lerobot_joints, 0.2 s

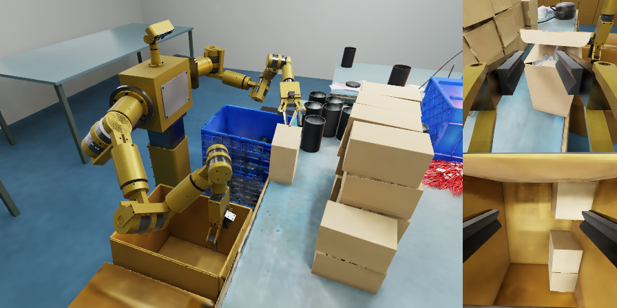R joints -48 41 86 -99 56 134 28, 433 -464 -91, 0 0 -100, -1 -100 0, 91. L joints 7 81 -42 -67 -74 58 13, 588 -61 204, 27 -89 -38, -96 -27 -6, 40. Camera 695 -1071 736, -28 78 -56, 94 34 0
{"right_j1.pos": -47.6, "right_j2.pos": 40.7, "right_j3.pos": 85.6, "right_j4.pos": -98.9, "right_j5.pos": 56.5, "right_j6.pos": 134.2, "right_j7.pos": 27.9, "right_grip.pos": 100, "left_j1.pos": 6.9, "left_j2.pos": 81.3, "left_j3.pos": -42.5, "left_j4.pos": -67.5, "left_j5.pos": -74.0, "left_j6.pos": 58.2, "left_j7.pos": 12.7, "left_grip.pos": 43}

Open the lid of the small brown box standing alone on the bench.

{"right_j1.pos": -48.1, "right_j2.pos": 40.4, "right_j3.pos": 85.9, "right_j4.pos": -99.3, "right_j5.pos": 56.8, "right_j6.pos": 134.2, "right_j7.pos": 28.0, "right_grip.pos": 100, "left_j1.pos": 8.2, "left_j2.pos": 80.9, "left_j3.pos": -40.8, "left_j4.pos": -71.4, "left_j5.pos": -70.0, "left_j6.pos": 57.0, "left_j7.pos": 7.6, "left_grip.pos": 44}
